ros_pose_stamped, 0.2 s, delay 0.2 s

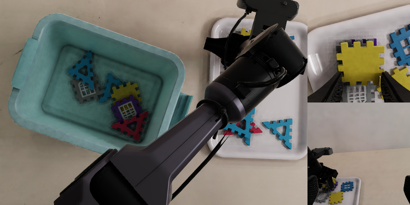R 188 -281 225, 99 11 -12, 9 -99 -12, 100. L 393 -107 37, 19 -14 -97, -23 -97 10, 44. Camera 264 103 729, 5 -6 -100, 3 -100 7
right_pose: {position: {x: 0.1877, y: -0.2815, z: 0.2251}, orientation: {x: -0.748, y: 0.004, z: -0.660, w: 0.074}}
right_gripper: {position: 0.0998}
left_pose: {position: {x: 0.3933, y: -0.1071, z: 0.0375}, orientation: {x: 0.987, y: -0.110, z: 0.104, w: 0.060}}
left_gripper: {position: 0.0441}

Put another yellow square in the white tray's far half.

right_pose: {position: {x: 0.1877, y: -0.2815, z: 0.2253}, orientation: {x: -0.747, y: 0.004, z: -0.660, w: 0.074}}
left_pose: {position: {x: 0.3933, y: -0.1070, z: 0.0375}, orientation: {x: 0.987, y: -0.111, z: 0.103, w: 0.060}}
left_gripper: {position: 0.0759}
